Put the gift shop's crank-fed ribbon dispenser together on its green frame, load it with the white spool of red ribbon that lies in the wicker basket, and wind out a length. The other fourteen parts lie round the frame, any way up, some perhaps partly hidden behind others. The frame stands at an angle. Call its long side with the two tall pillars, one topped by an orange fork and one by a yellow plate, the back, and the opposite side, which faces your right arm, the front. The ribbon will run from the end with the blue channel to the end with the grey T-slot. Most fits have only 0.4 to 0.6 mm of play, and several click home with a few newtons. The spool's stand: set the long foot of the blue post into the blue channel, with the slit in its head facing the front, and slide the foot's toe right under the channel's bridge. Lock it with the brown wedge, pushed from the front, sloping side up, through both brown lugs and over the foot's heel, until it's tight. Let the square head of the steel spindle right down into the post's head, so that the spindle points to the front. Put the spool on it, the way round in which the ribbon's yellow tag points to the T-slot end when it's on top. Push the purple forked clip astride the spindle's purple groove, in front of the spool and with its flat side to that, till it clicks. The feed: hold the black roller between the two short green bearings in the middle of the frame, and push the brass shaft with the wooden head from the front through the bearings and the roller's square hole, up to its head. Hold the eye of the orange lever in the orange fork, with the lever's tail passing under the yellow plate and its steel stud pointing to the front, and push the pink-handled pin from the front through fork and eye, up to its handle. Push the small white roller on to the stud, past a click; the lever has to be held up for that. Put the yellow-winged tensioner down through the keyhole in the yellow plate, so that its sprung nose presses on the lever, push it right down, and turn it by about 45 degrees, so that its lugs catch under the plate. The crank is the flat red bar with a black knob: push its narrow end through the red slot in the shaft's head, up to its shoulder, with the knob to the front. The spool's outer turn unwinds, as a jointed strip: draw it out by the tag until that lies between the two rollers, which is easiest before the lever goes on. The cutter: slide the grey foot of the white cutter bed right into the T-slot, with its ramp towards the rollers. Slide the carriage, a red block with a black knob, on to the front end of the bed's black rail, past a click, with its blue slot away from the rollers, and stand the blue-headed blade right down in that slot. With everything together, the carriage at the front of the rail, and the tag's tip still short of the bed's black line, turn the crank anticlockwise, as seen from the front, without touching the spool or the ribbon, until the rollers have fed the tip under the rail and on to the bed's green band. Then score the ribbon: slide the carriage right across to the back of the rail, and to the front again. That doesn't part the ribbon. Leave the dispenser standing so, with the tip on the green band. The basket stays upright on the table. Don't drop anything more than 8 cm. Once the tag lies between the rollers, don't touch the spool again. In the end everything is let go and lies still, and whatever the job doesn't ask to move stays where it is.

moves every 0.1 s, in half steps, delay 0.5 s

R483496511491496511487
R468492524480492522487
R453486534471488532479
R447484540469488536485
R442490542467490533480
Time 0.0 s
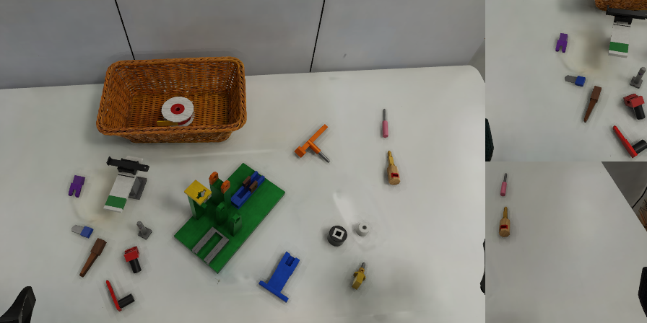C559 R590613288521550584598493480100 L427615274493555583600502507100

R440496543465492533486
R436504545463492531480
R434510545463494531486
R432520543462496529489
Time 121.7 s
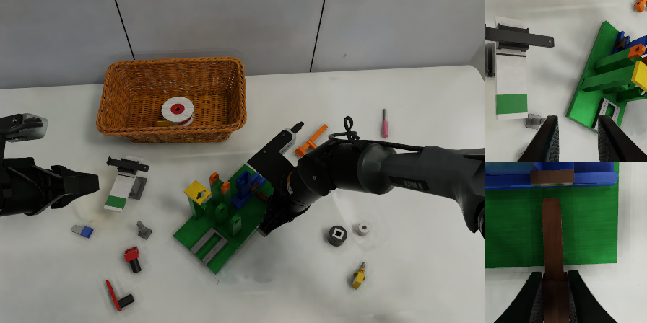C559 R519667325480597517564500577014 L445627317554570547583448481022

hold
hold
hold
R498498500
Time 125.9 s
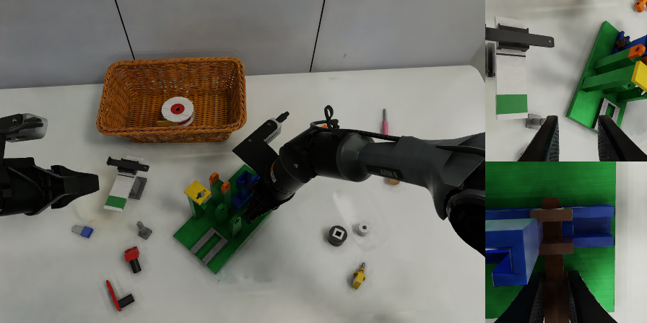C559 R512667330480596518565499576014 L445627317554570547583448481022

R502496504
R500496504
R500496504
R500496504
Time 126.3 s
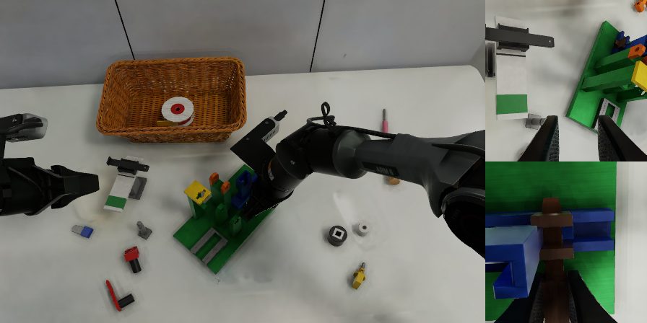C559 R512667331481597517565500576014 L445627317554570547583448481022

R500496504
R498496502
R498496502
R498496502
R498496502
R498496502
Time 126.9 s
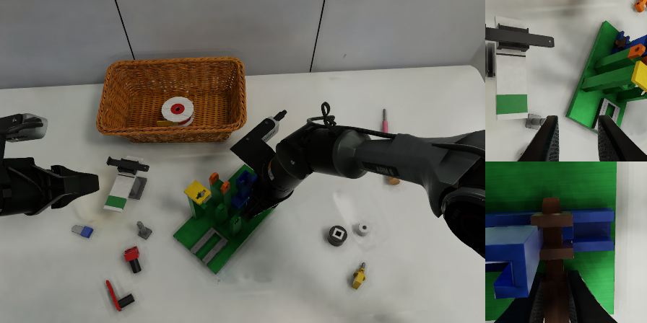C559 R512667331481597517564500577014 L445627317554570547583448481022

hold
hold
hold
hold
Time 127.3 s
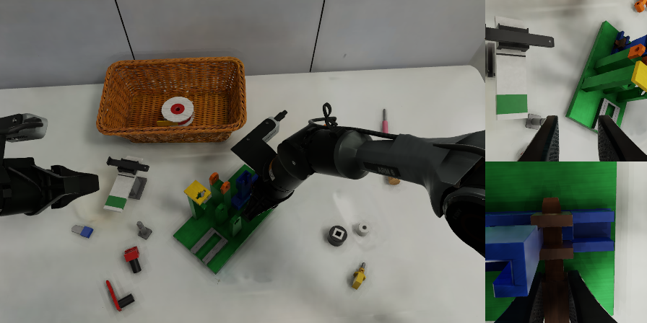C559 R512667331480596517564500577014 L445627317554570547583448481022

hold
R500498502502502502514
R500498502502502502509
R500498502500502500506
R507508491496500496500
R509510489494500494500
R511510489494500494500
R511510491494498496500
R513490489496496496500 L504494526504502498500
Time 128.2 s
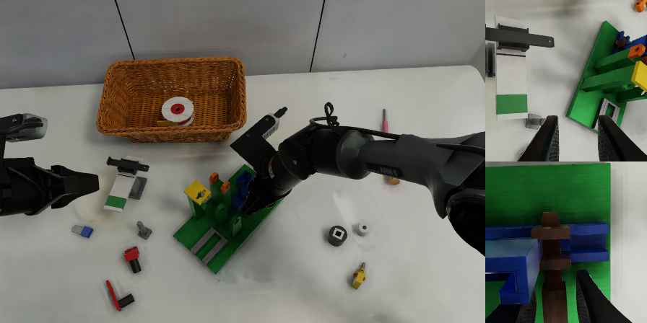C559 R510665333477595520564499577023 L445627317554570547583448481022

R513470487496496496500 L508488553508506497500
R518450479498494496500 L512484575512506497500
R518438473500492498500 L511482585512506495500
R518434471502490498500 L511482589512506495500
